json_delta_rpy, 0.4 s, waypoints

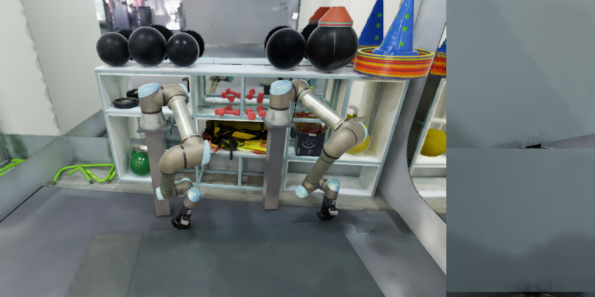R -212 -676 -868, 0 0 -100, 0 100 0, 0. L -207 266 -865, 0 40 -91, -1 91 40, 0. Camera -1486 89 349, 89 -8 -45, -9 -100 0

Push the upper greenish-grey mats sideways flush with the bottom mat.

{"right": {"position": {"x": -30.8, "y": -5.2, "z": -0.6}, "rotation": {"roll": -0.2, "pitch": 0.0, "yaw": -0.4}}, "left": {"position": {"x": -39.9, "y": 1.7, "z": -0.3}, "rotation": {"roll": 0.2, "pitch": 0.1, "yaw": 0.2}}}
